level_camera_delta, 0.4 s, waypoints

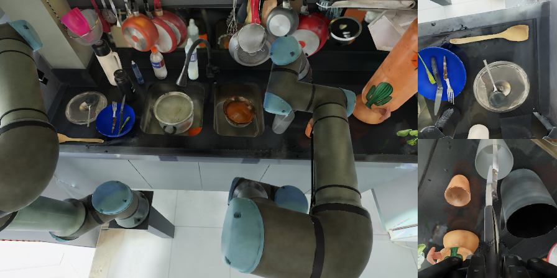R 355 643 573, 53 78 32, -49 -3 87, 16. L -654 616 585, 5 97 23, -98 0 21, 87. Camera 972, -1 88 47, 100 2 0

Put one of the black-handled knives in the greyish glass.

R499579494500500500484 L500500500500500500500
